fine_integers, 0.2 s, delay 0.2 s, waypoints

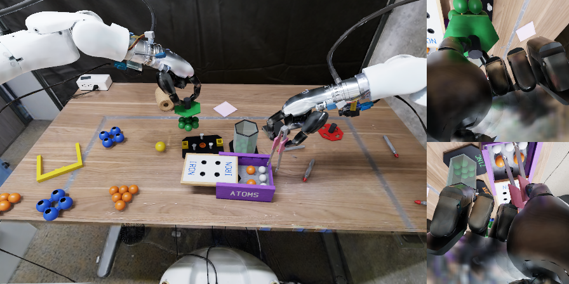R 434 -147 202, -35 31 -88, -66 -75 0, 22, tips -20 -144 239, -19 -177 240, -3 -138 146, 20 -138 142, 36 -148 131. L 562 109 235, -11 -13 -99, 77 -63 0, 17, tips -27 154 226, -29 180 227, -6 148 137, 11 154 131, 27 162 117. Camera 30 23 631, 68 1 -73, 1 -100 -1
43369,-14695,20198,-27033,10158,6749,2246,-2028,-14385,23941,-1943,-17741,24011,-305,-13844,14589,2013,-13765,14181,3609,-14785,13053,56202,10884,23464,27702,13097,-2328,1726,-2684,15358,22639,-2889,17957,22735,-604,14818,13679,1070,15437,13055,2720,16206,11739

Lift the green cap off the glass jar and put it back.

43414,-13219,19628,-26608,10647,7603,2478,-1999,-14441,23919,-1934,-17707,23999,-304,-13842,14591,2013,-13765,14180,3609,-14785,13053,56243,10869,23527,27607,13103,-2390,167,-2698,15319,22657,-2878,17922,22721,-603,14816,13681,1067,15443,13048,2720,16206,11739
